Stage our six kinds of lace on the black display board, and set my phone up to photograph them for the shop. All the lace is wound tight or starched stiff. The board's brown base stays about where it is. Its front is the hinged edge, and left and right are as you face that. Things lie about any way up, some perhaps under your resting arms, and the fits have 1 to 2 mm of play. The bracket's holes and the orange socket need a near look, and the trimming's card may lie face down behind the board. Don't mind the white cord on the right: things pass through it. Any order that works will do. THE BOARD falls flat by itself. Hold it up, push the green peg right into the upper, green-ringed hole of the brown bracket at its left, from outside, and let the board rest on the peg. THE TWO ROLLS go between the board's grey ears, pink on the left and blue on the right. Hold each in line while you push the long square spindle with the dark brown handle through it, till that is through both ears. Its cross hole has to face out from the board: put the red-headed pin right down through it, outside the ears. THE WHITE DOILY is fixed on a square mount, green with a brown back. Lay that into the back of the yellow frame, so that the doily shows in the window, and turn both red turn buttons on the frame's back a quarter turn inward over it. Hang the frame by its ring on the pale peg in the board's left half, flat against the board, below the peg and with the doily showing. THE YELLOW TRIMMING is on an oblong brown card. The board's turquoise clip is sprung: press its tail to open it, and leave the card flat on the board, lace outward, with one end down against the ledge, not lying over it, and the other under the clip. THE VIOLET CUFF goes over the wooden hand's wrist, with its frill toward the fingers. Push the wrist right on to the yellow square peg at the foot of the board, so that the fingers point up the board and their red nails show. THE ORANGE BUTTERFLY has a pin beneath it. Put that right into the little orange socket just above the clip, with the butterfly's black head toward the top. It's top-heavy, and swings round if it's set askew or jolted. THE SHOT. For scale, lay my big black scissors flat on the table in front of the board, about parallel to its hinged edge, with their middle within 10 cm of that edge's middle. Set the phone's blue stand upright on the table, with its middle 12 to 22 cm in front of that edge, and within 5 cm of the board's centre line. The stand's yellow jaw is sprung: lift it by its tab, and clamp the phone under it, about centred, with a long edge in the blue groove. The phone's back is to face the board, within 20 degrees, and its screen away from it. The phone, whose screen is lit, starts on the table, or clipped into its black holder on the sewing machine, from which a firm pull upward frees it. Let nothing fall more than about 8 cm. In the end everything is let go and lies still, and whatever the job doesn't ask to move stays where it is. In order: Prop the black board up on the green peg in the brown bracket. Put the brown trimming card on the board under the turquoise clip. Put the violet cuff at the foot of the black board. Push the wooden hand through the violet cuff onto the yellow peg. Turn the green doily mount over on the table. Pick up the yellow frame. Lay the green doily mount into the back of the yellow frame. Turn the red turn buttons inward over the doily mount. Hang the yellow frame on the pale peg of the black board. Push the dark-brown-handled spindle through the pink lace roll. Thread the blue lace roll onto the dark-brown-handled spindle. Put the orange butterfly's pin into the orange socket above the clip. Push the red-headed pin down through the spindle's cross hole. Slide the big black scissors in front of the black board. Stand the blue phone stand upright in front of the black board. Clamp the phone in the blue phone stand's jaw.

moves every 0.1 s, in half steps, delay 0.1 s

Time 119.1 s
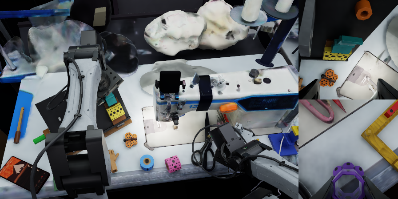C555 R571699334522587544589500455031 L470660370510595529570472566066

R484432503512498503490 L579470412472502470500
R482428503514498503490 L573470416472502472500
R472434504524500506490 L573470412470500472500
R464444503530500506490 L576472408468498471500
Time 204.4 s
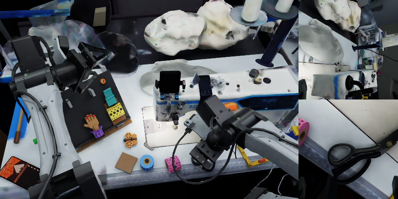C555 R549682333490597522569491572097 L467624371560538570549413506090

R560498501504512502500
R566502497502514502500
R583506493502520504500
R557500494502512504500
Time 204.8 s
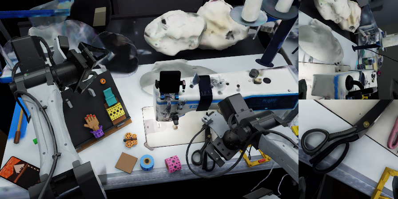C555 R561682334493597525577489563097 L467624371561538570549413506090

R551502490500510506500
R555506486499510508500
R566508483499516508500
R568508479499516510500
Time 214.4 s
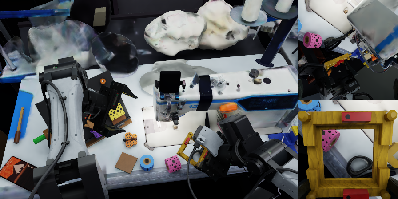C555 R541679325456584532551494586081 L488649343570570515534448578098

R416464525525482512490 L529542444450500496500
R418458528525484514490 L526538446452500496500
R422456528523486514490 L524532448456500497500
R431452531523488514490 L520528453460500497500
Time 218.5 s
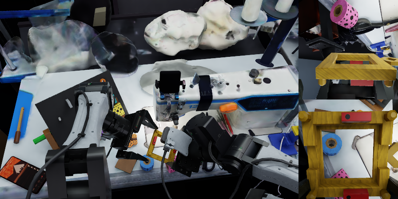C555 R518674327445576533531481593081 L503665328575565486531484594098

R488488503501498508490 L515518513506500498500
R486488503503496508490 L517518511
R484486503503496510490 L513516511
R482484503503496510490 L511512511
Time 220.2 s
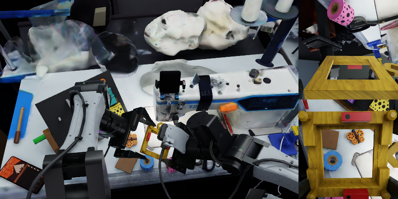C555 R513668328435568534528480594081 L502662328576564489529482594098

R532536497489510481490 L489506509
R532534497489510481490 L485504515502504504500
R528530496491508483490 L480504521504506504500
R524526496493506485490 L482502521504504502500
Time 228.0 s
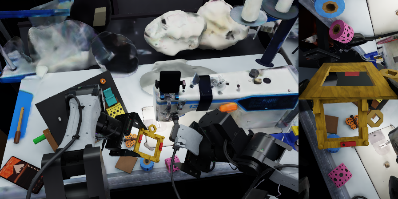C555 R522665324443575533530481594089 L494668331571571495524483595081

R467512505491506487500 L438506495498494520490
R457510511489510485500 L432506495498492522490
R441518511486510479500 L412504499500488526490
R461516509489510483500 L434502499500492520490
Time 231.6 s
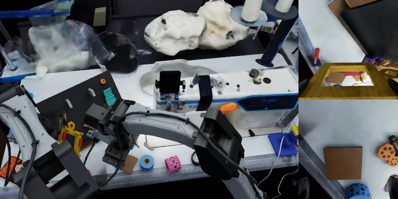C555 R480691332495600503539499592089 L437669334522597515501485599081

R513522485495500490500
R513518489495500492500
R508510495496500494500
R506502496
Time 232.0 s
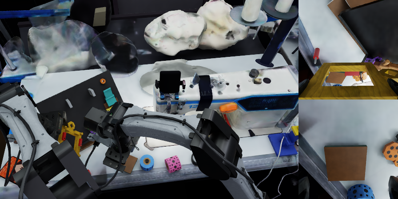C555 R481693331498600502539499592089 L437669334522597515501485599081

R504498498
hold
hold
hold
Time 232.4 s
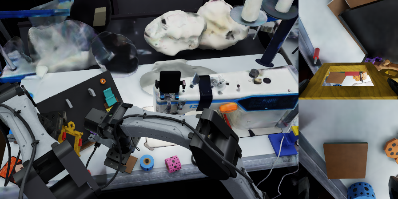C555 R482694330499600501539499592089 L437669334522597515501485599081

hold
hold
hold
hold
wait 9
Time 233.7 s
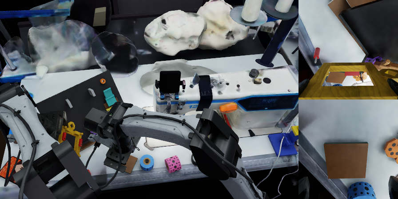C555 R481693330499600501539500592089 L437669333522597514501485599081

hold
R500510500
R500520500
R500528500
R502538498
R504544494
R504544494
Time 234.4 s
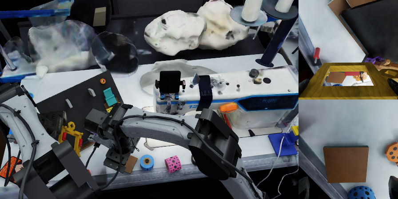C555 R481695330498600501539500592089 L437669333522597514501485599081

R504536496
R502532496
R502530496
R504532494
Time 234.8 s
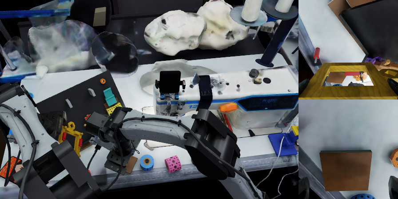C555 R481699330498600501539500592089 L437669333522597514501485599081

R505530492
R505526492
R504522494
R507520493
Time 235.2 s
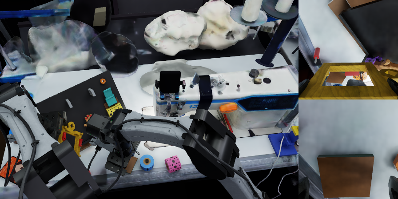C555 R481701330498600501539500592089 L437669333522597514501485599081

R507522493
R509520493
R507518493
R507516493
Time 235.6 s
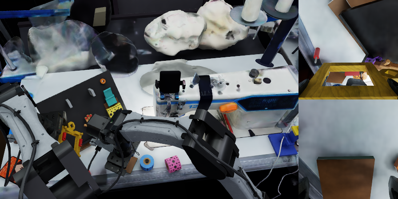C555 R480702331498600502539500592089 L437669333522597514501485599081

R507516493
R509516493
R507514493
R504508494
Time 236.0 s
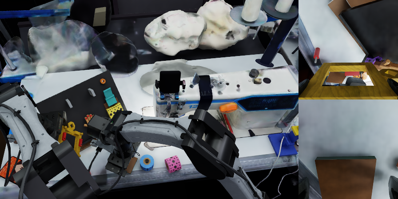C555 R481703330499600501539500592089 L437669333522597514501485599081

R498502498
R500500498
hold
hold
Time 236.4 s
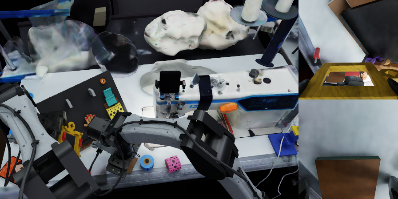C555 R481704330499600501539500592089 L437669333522597514501485599081

hold
hold
hold
R500498500500500500460
R500498500500500500460
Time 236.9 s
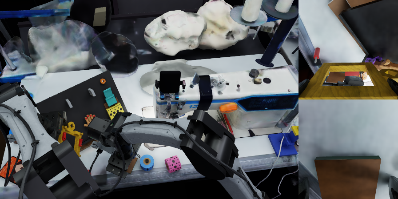C555 R482704329499600501539500592080 L437669333522597514501485599081

R500498500500500500475
R500498500500500500488
R500498500500500500488
R500498500500500500488
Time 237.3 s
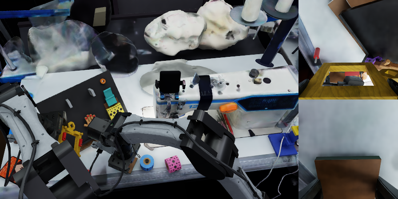C555 R482704329499600501539500592059 L437669333522597514501485599082

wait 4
R500486502
R500476500
R498460502
R496444504
R494422504502498506490
R496406502501496508490
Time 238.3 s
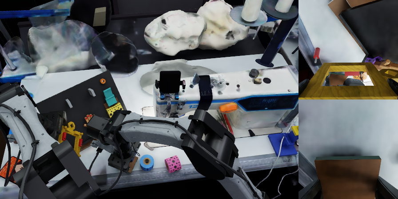C555 R482701329501600500539500592059 L437669333522597514501485599082

R498396498501486518490
R496390498502478528490
R496400496503470536490 L521508494499500492490
R496418496503466540490 L543516489499500484490
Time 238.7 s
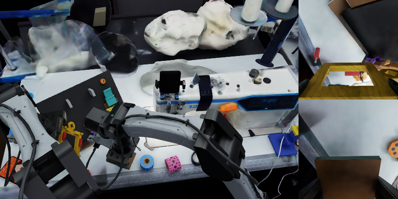C555 R481689328494600500534502594059 L437669333522596514501485599082

R496440498503466538490 L568530481498498474490
R488450503503468538490 L586536477499498466490
R482454505505472537490 L580526482503498468490
R480446504505470541490 L573524492507496464490
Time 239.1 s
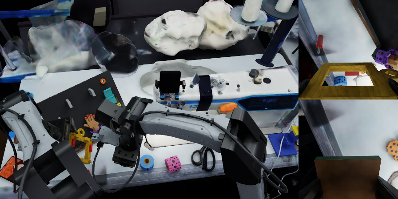C555 R483682326481598497520507598059 L445675330535593511498489599082

R480438502507466543490 L569528493509496459490
R480432502506464547490 L567528493508496452490
R478428500508462551490 L565526495508496450490
R478430498506462549490 L563514495506496450490
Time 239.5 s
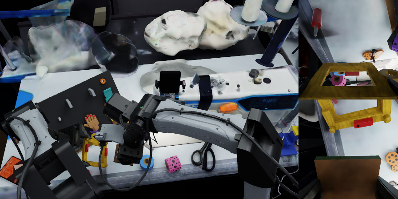C555 R482677326467594493505509599059 L455679328553584513493489599082

R480436498506464547490 L567504491506496452490
R478442498507470541490 L561494491505498458490
R478458498507474537490 L557488488503498464490
R474468498505476535490 L551486486501498468490
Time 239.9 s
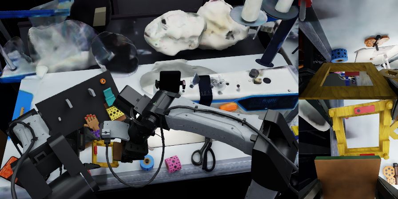C555 R481672325453588488490509599059 L462681328567572516490487599082

R476474500505478533490 L547486484498498472490
R478472504506484527490 L541488485498498476490
R481472507506490523490 L533490487497500482490
R482474505507494519490 L525492488495500486490
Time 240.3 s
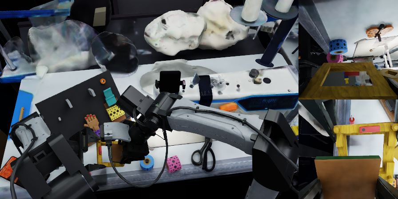C555 R479672324448584484482508598059 L466680327573566518487487598082

R486482505507496515490 L523494488495500488490
R486488503505496512490 L521494488495500490490
R488490505505498510490 L521494488495500490490
R487492507505498510490 L517496487495500492490
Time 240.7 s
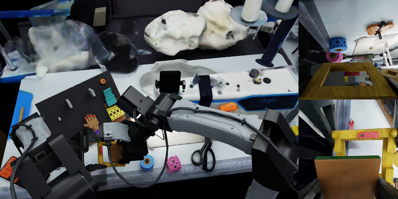C555 R478673325446583484481507598059 L467679327575564519487487598082

R488492505505498508490 L513496491496500494490
R490490505505498508490 L506496496
R490488505505498508490 L504498498
R490490505505498508490
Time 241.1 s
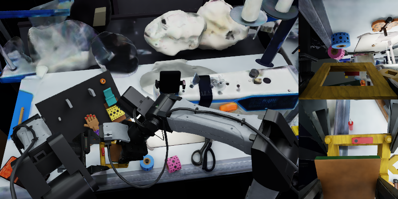C555 R478673325446582484481506598059 L469679326577562518486490598082

R490490505505498508490
R490490505505498508490
R492490503504498506490
R494490502504498506490
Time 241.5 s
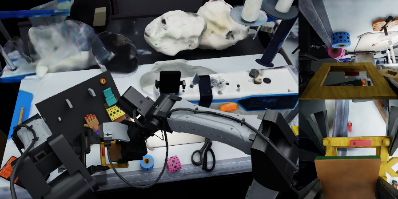C555 R477673325444582485481505598059 L469679326577561517486490598082

R498490500
R498492500
R500492498
R500490498
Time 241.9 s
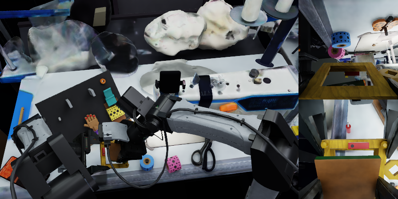C555 R477673326443581485480504598059 L469679326577561517486490598082

R500492498
R500494498
hold
hold
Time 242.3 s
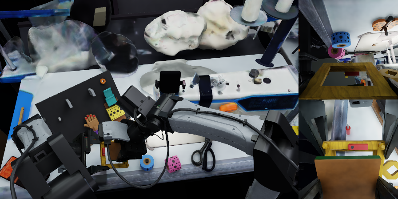C555 R476671326442580486480503598059 L469679326577561517486490598082

hold
R498506500
R496512500
R494516500
R492522499498500500490
R492524501
R490528501496500500490
R490530503
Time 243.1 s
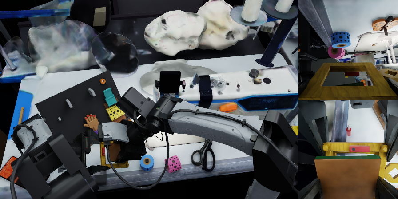C555 R476672325441580486479502598059 L469679326577561517486490598082

R490534501
R492534501494500496490
R494534502494500494490
R496532502494500494490
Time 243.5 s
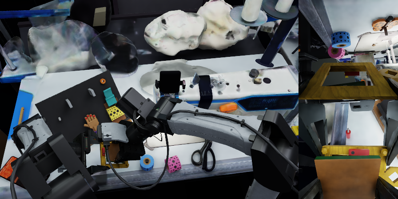C555 R475673325440579485478502598059 L469679326577561517486490598082

R496528502496500494490
R496526502496500496490
R496526502
R498522502
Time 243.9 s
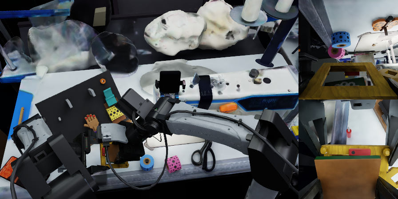C555 R474674325441579484478503598059 L469679326577561517486490598082

R500512502
hold
hold
hold
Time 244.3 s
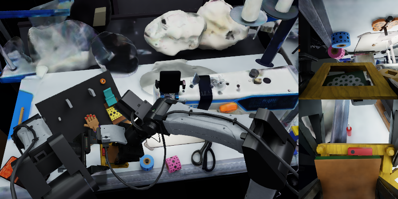C555 R474676325442580483478504597059 L469679326577562518486489598082

R502502504
R503504508
R505506510
R507506513
R507506513
R509506515502500500490
R507506511
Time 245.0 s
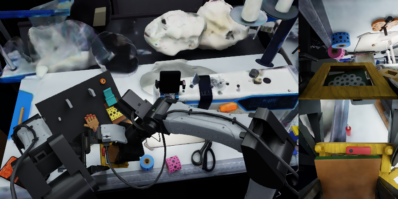C555 R474677326442580483478504597059 L469679326577562518486489598082

R505506508
R504506504504502496490
R502506504507502493490
R502508504511504489490
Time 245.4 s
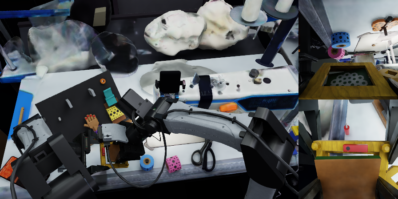C555 R475677327442580484478504597059 L469679326577562518486489598082

R503510508513506485490
R501508508515508483490
R501508510514508481490
R501506510514510481490
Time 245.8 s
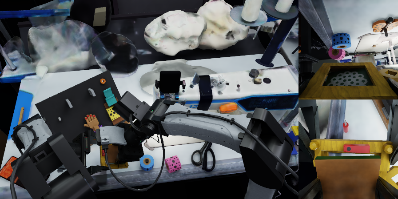C555 R474678326445583488478500598059 L469679326576562517487489599082

R503506510513510483490
R505504510511508487490 L502496500
R505502510509508491490 L502496500
R505502508505506490490 L502496500
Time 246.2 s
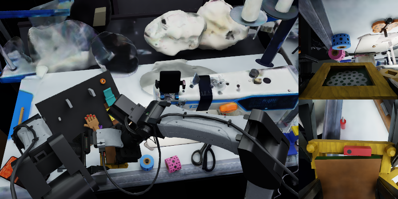C555 R474679326449586492479497598059 L468679326576562517487489599082

R505502508505506492490 L502496500
R505500508505506492490 L502496500
R507500509504506494490 L502496500
R506502506502504496490
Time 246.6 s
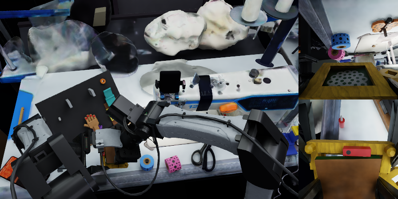C555 R474679327451587494480496598059 L469679326576562518486489598082

R506502504
R504502502
R504502502
R504502502
R504502502
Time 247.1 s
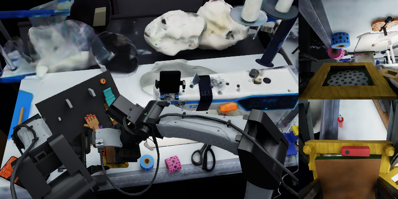C555 R474679327451587495481496598059 L469679326577562518486489598082

R502502502
R502502502
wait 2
R502502500500500498532
R502502500500500498532
R500502500500500500522
L498502502
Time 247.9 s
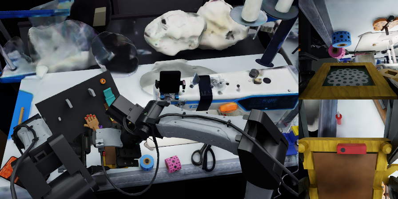C555 R475679328453588496482495598089 L469679325577561517486490599082

L498502502
R498500498 L498502502
L498502502
R496500498 L498502502
R496500496 L498502502
R496500496
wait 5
R502494498
R504490498
R508482499
R512476499
R522460504494510498500
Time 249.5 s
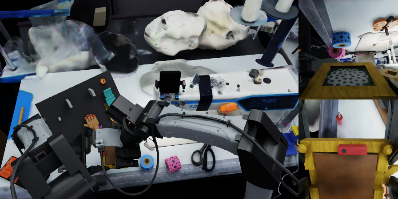C555 R475679327452588495482496598089 L469679325577562517486490599082

R527442508490518497500
R523434514486530499500
R515434515482540499500
R511444511480546498500
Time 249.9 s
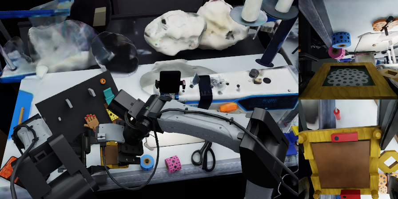C555 R478677329455589494490502600089 L469679325577562517486490599082

R507450509478548496500
R506460506476548496500
R504466506474550494500
R502476504475552492500
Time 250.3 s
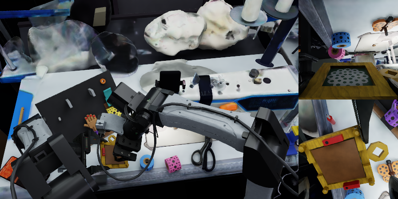C555 R478672330456589494512512599089 L469679326577562517486490598082

R500484502473552492500
R498486498473552492500
R494486498473552492500
R490484495475552492500
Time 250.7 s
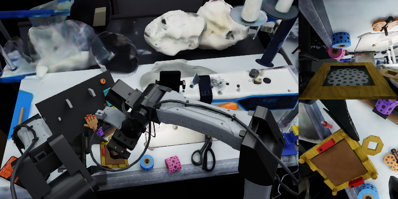C555 R478671331458590493532522592089 L469679326577562517486490598082

R490484495475552492500
R491486491475550492500
R491488491475550492500
R493490493475550492500
